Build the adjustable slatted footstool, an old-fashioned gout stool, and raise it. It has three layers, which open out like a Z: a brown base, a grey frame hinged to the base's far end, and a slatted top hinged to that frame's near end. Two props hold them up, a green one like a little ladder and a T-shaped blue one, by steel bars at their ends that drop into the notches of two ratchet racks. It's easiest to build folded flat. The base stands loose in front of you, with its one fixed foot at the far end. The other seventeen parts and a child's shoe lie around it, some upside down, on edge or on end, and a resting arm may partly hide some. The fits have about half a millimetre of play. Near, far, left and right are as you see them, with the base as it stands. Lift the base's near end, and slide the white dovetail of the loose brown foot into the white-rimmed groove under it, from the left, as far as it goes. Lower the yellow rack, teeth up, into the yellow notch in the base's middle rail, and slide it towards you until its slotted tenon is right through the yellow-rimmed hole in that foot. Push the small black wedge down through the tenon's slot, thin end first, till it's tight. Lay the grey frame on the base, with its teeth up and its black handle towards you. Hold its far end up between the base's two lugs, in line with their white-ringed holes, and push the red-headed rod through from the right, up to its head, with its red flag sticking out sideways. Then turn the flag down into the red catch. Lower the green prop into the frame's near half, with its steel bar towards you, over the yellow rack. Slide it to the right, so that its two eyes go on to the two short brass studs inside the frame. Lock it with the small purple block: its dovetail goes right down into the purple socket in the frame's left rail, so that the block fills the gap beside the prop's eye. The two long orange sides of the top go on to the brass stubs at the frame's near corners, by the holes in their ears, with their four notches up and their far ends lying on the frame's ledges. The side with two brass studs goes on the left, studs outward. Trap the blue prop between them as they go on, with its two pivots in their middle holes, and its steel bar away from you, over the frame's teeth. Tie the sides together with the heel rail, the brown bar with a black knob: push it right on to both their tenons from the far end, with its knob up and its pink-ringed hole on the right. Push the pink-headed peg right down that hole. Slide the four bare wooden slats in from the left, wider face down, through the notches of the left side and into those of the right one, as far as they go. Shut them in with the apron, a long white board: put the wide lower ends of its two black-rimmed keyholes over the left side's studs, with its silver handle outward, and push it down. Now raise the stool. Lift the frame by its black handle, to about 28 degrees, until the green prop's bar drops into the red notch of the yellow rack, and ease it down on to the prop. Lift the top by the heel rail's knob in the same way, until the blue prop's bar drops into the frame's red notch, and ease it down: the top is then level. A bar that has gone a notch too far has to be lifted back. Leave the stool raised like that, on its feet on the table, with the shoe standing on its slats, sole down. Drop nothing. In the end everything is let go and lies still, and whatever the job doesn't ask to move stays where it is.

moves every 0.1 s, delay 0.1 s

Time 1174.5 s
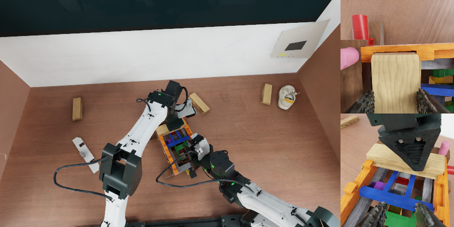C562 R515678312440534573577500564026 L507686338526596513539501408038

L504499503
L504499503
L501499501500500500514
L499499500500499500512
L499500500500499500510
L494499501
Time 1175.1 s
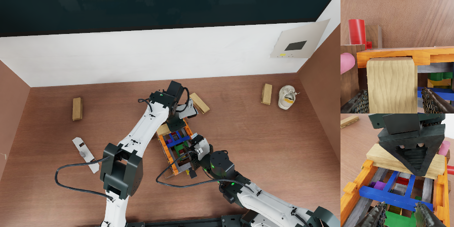C562 R515678312440534573577500564026 L509686337526596513538502407049

L491499502
L491499501
L491499501
L491499501
L491499501
L494499500
L494499500
L495499500
L496499500
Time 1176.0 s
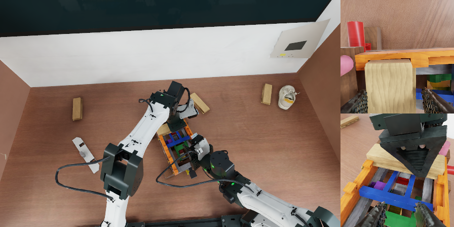C562 R515678312440534573577500564026 L508686337526596513538502408049

L498498500
L499498500
L499498500
L500497500
L500497500
L500497501
L500497501
L500497501
L500497501
L500497501
L500497501
L501497501
L500497501
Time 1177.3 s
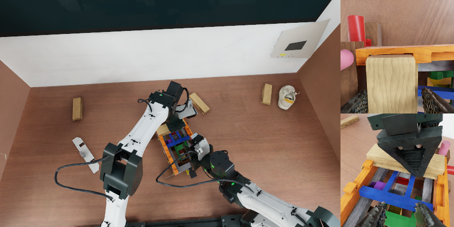C562 R515678312440534573577500564026 L508686337526596512539501408049

L501497501
L501497501
R500500500500500500538 L498484500503500499500
R500500500500500500538 L495471500505499498500
R500500500500500500518 L485462504507496497500
L476460508508494497500
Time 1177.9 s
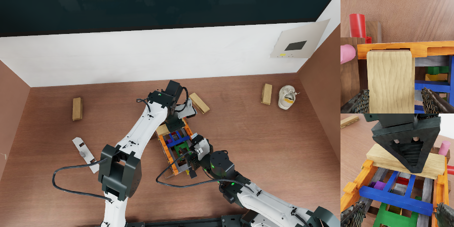C562 R515678312440534573577500564064 L506681337527595515540503409049

L478472508506494498500
R504494512497501498500 L473485509504492498500
R508488523494501496500 L469494509502491498500
R509474535496501497500 L462497511502489498500
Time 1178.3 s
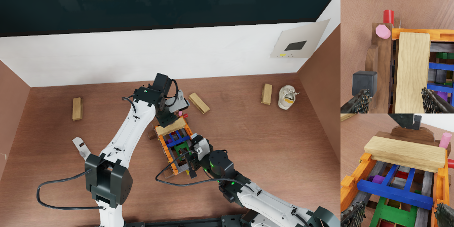C562 R517681314444543571579501562064 L496672340527593524548508413049

R503468531500499500500 L470498509502491498500
R504477530499498498500 L471499508502491498500
R506486532496497496500 L470501509502490497500
R509486539495498495500 L463502511502489497500
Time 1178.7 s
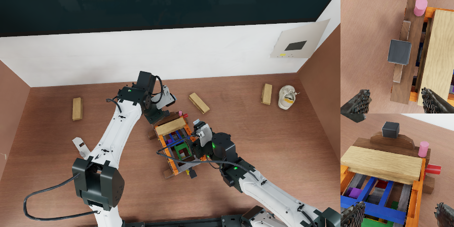C562 R520676324447550569580502560064 L485670344526592530558510419049

R505485532498497497500 L470502508501491497500
R505486532498497497500 L471503508502491497500
R507492534496497496500 L471503509503491496500
R510493540495498495500 L465503510502489496500
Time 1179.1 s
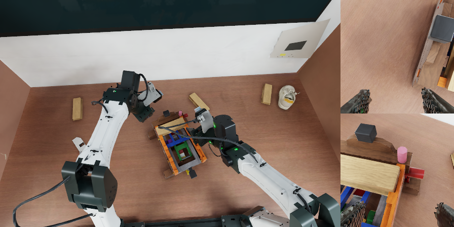C562 R524676335450558564580502560064 L472670348524590537568512427049

R507492533498498496500 L471504507501491496500
R507493533498498496500 L472505508502491496500
R508497535496498495500 L471506509502491496500
R512499541495499495500 L465506510502489496500
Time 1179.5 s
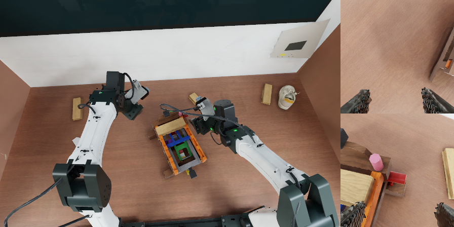C562 R527677345455567559581502559064 L460670351521588542576512436049

R509498533498499496500 L472506508502492496500
R509499533498499496500 L473508508501492496500
R509502535496498495500 L471510509501491495500
R512506541495499495500 L465512512502489495500
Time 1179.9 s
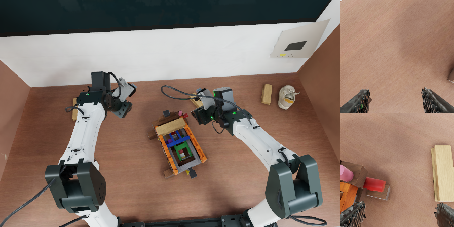C562 R530679355459574554581502558064 L449670354518586548583513446049

R510505533497499496500 L472514509500491496500
R510507531498499496500 L473520508499491496500
R510508533497499496500 L472523511499491495500
R513512539496500495500 L464527513499489494500
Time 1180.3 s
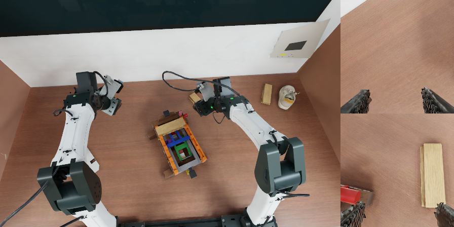C562 R533684365463580548581502558064 L437667358514582556589514457049

R512511531497500495500 L471530510497491495500
R512514529498500495500 L472530511497492495500
R512516529498500495500 L471527514499491495500
R515521534497500494500 L464526517500490494500
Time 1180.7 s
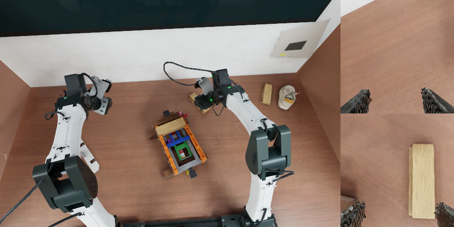C562 R535689374466584543581503558064 L426672360510581558594511467049

R514520526497501495500 L470521515500491495500
R510521521500501496500 L470519515501491495500
R505520516501500497500 L469519517502491495500
R502523517 L463522519502489495500
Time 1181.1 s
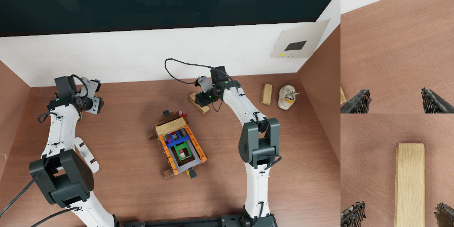C562 R537697379469587539581503558064 L414675363506579561597509478049

R502519514 L470524515501491495500
R503512510 L470525515501491495500
R503502508 L469525516501491495500
R503498508503501498500 L463526518502489495500
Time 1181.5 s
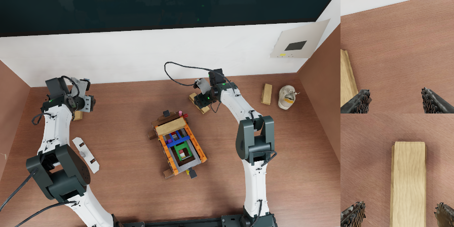C562 R537703381469587538581503558064 L403678367501577564599507489049

R503498508503501498500 L470526514501491496500
R502498508 L470528514501491495500
R502499507 L468528516501491495500
R501499506 L462530517502489495500
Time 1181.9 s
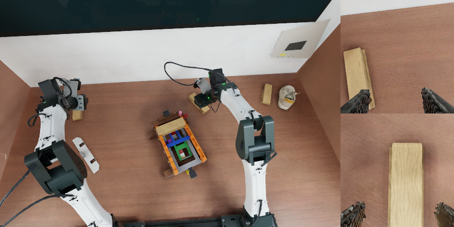C562 R537702382470587540582501558064 L392681370496575566600505500049

R501501503 L469529513501491496500
R501502501 L471533512501491496500
L470533514501491496500
L469535514501490496500
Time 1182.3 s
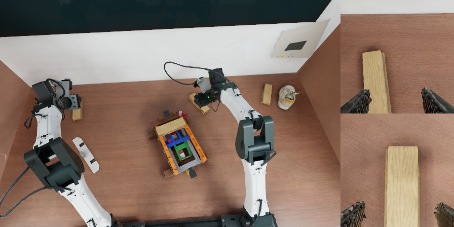C562 R538703383471587541582500557064 L381686374492572569599502510049

L470536511500491496500
L480531507499493497500
L488530508499496498500
L493530509
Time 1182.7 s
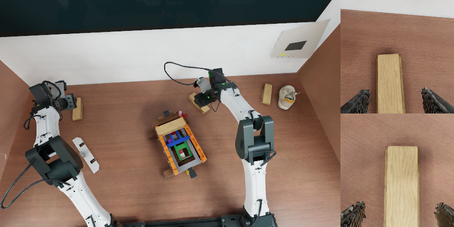C562 R538703383471587541582500557064 L374691376489572569598498517049

L494531510
L496534508
L496532507
L497530507
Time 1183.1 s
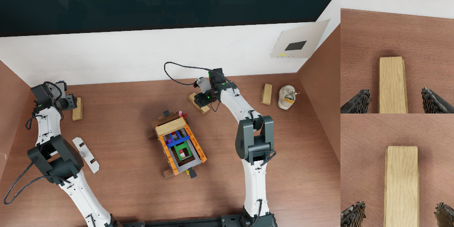C562 R538703383471587541582500557064 L373695377489572569598498518049

L496528507499498499500
L497528507
L497528507
L498526505
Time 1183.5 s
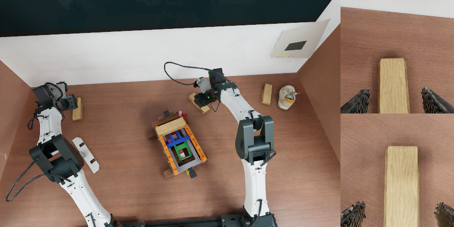C562 R538703383471587541582500557064 L372697379488571570598498519049

L499524504
L499522503
L499522503
L500522503
L500522503
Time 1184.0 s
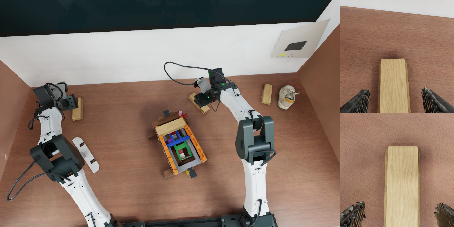C562 R538703383471587541582500557064 L371697379488571570598498519049

L500520502
L501513501
L500503501
L500497501
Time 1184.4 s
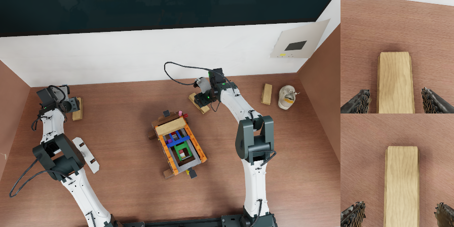C562 R538703383471587541582500557064 L371703379488573568598497520049

L500497501
L500497501
L500497501
L500498500
hold
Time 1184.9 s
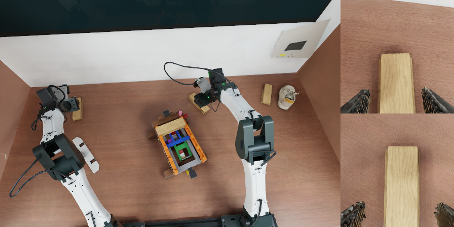C562 R538703383471587541582500557064 L371703379488572568598497520049

hold
R499507502 L500505503500500501515
R498514504 L499512506500499502515
R498514503 L499513505500499501507
R498517501 L501520505
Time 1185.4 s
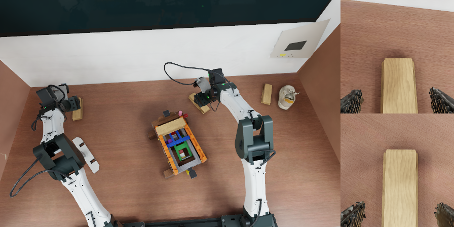C562 R537705384471586541582500557064 L369703381486571569598499521063

R497514503 L502522505499500500500
R497512504 L502520506
R497509502 L504516504
R497508501 L505514504
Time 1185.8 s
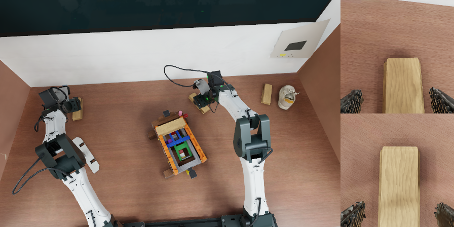C562 R537709384471587541582500558064 L368708381485571569598499522063

R496507502 L505512506500500501500
R496508502 L504513506
R497510502 L505516505
R497511502 L505519504
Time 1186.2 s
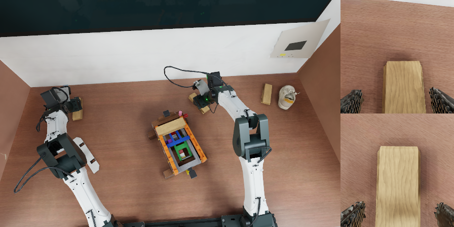C562 R537711385471587541582500558064 L368709383484570570598501522063

R497508501 L504515503
R497504500 L504511503
R498501500 L505507502
R498501500 L505506502
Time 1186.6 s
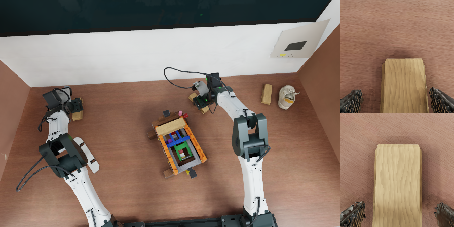C562 R537713386471587541582500558064 L368711383484570569597501522063

R498501500 L505507501
R498501500 L505507501
L505507501
L504506501
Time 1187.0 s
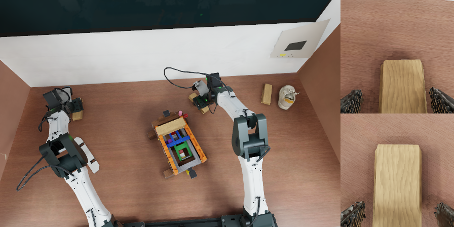C562 R537713386471587541582500558064 L369712384484570569598500522063

L502504500
hold
hold
hold
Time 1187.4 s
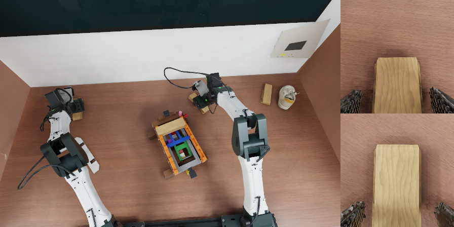C562 R537713386471587541582500557064 L370713384485571569598500522063

hold
R499500500500500500460 L499500500500499500460
R499500500500500500460 L499500500500499500460
R499500500499500500460 L499500500500500500460
R499500500500500500464 L499500500500500501463
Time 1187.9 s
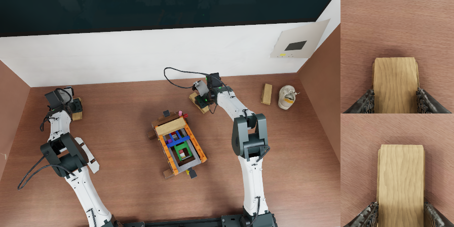C562 R537713386471587541582500557037 L370713384484571569597500522038

R499500499500500500464 L500500500500500501463
R499501498499500500464 L500500499500500501463
R499501498
hold
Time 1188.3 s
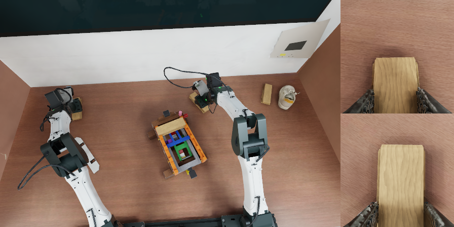C562 R537713386472587541582500557037 L369713384483570569597501523038

L502502498
L502501499
L501501499
L502501499
L501501499
L501501499
hold
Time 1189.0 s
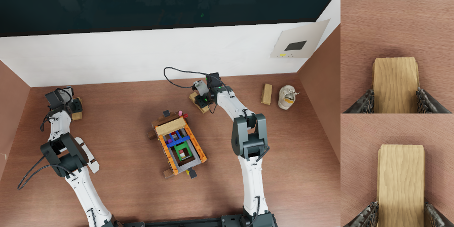C562 R537713386472587541582500557037 L369713384483570569597501523038

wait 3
R500484499 L502485498
R500467498 L502469498
R494448497 L513458486500505500490
R489430498505501501490 L522447479503508501490
